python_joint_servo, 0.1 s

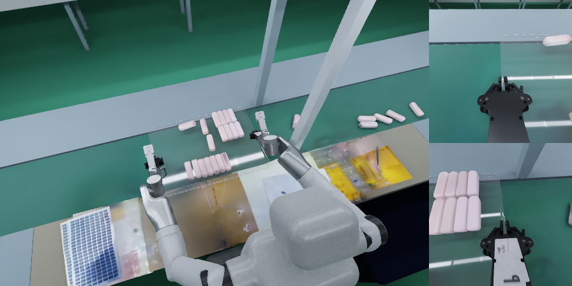R joints 37 19 -37 -73 57 40 -41, 648 -201 35, 76 -10 -64, -8 -100 6, 8. L joints -23 22 6 -71 -21 34 -5, 647 346 33, 86 -1 -51, -1 -100 0, 7. Camera -51 243 1168, 52 -16 -84, -29 -96 0
right.servo_j([0.638, 0.333, -0.644, -1.275, 0.992, 0.692, -0.713])
right.gripper.move(0.008)
left.servo_j([-0.407, 0.381, 0.107, -1.231, -0.360, 0.591, -0.087])
left.gripper.move(0.007)

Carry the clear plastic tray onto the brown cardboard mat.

right.servo_j([0.603, 0.345, -0.623, -1.369, 1.008, 0.715, -0.767])
right.gripper.move(0.000)
left.servo_j([-0.357, 0.406, 0.075, -1.321, -0.376, 0.620, -0.084])
left.gripper.move(0.000)
